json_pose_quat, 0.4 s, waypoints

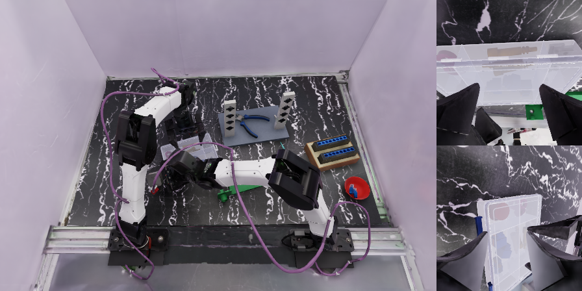R 237 188 79, 37 66 -65, 72 23 65, 53. L 347 151 54, -10 -4 -99, 29 -96 1, 82. Camera -186 13 939, 51 2 -86, 1 -100 -2
{"right": {"position": [0.237, 0.188, 0.079], "rotation": [0.007, -0.456, -0.785, -0.420], "gripper": 0.053}, "left": {"position": [0.347, 0.151, 0.054], "rotation": [0.012, 0.988, 0.146, -0.054], "gripper": 0.082}}

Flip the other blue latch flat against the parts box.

{"right": {"position": [0.224, 0.184, 0.057], "rotation": [0.003, -0.458, -0.787, -0.413]}, "left": {"position": [0.344, 0.152, 0.047], "rotation": [0.009, 0.988, 0.144, -0.057], "gripper": 0.083}}
